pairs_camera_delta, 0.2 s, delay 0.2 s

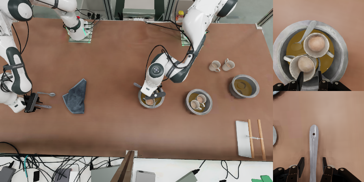R -733 109 1034, 13 31 94, -14 95 -29, 42. L 99 -3 959, 3 28 96, -98 20 -3, 34. Camera 1037, 0 -32 -95

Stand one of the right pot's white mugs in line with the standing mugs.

R: position x=+0 y=-14 z=-39 rotation rx=+0.0 ry=-0.5 rz=+0.2 grip=+1 | L: position x=-5 y=+20 z=+48 rotation rx=+0.6 ry=-1.2 rz=-1.7 grip=-4
